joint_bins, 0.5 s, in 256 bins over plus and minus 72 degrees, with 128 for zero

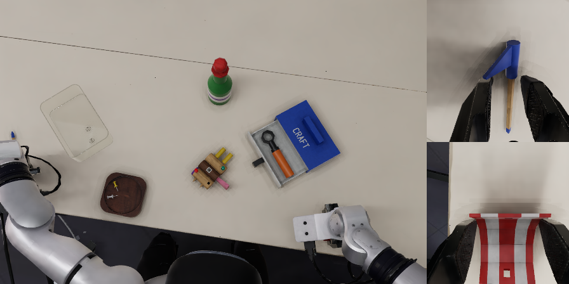R joints -49 -92 70 -35 2 30 56, 184 -230 16, 1 -1 -100, 97 24 1, 55. L joints -63 74 -86 62 95 -60 22, 209 451 15, 2 22 -97, -38 91 20, 25. Camera 88 7 970, 25 3 -97, 14 -99 0

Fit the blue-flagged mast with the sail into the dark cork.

128 128 128 128 128 128 128 47 128 128 128 129 128 128 129 85
